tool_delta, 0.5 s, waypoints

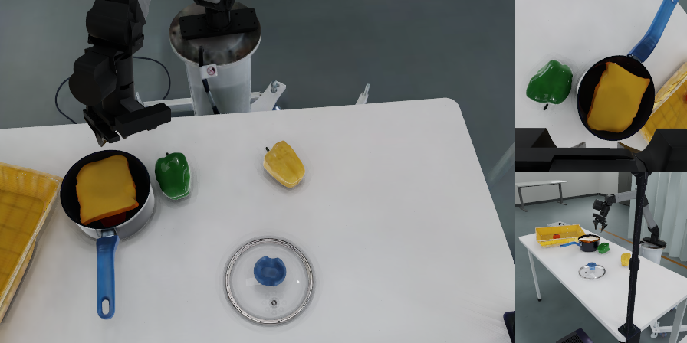R -274 830 535, -8 92 -39, -76 -31 -57, 46. Camera 971, 1 87 48, 100 -1 0

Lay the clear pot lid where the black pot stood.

R506483480498506512506
